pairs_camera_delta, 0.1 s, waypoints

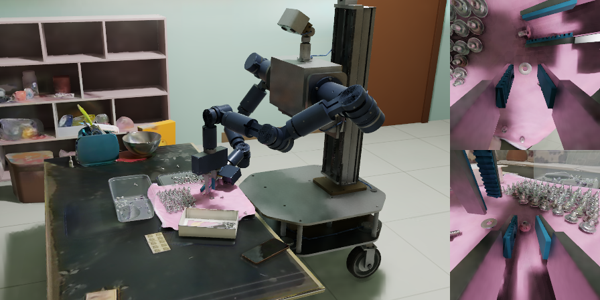R -83 168 1974, -55 57 -61, -81 -20 55, 22. L -60 155 1927, 0 94 34, 70 -25 67, 28. Camera 848, 0 -94 -34

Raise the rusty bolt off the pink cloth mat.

R: position x=+0 y=+0 z=+0 rotation rx=-0.1 ry=+0.1 rz=-0.1 grip=-17 | L: position x=+1 y=+2 z=+1 rotation rx=+0.1 ry=-0.2 rz=-0.2 grip=-1
